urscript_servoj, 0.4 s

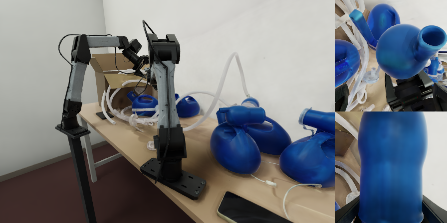R joints 44 114 77 27 18 -37, 459 63 228, 89 44 -15, 42 -64 64, 55. L joints -7 108 114 -62 38 -34, 437 148 286, 35 -67 -65, 9 -67 74, 97. Camera -312 -514 333, 78 54 -30, 57 -82 0
servoj([0.7724, 1.9858, 1.3476, 0.4760, 0.3089, -0.6476]) # right
rq_move(113) # right
servoj([-0.1300, 1.8861, 1.9952, -1.0885, 0.6694, -0.5848]) # left
rq_move(2) # left

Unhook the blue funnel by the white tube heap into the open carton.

servoj([0.8188, 1.9949, 1.3172, 0.5611, 0.3981, -0.6297]) # right
rq_move(219) # right
servoj([-0.1456, 1.8679, 2.0345, -1.0845, 0.5986, -0.7331]) # left
rq_move(1) # left
